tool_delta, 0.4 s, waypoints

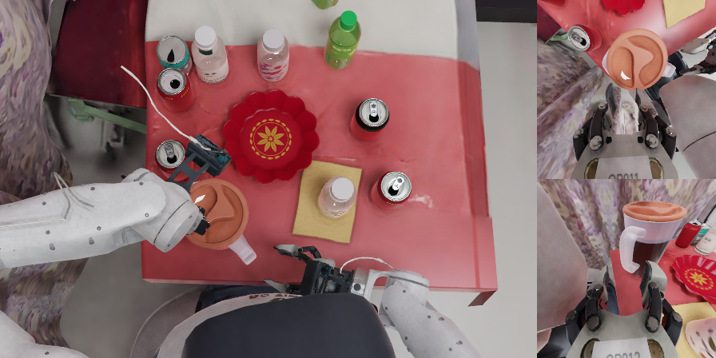R 6 1286 77, -95 12 28, 28 0 96, 55. L -133 1171 159, 9 99 12, 81 0 -58, 35. Camera 1430, 0 98 18, 100 0 0

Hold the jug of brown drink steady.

R501503494500500499501 L499495495500500500501
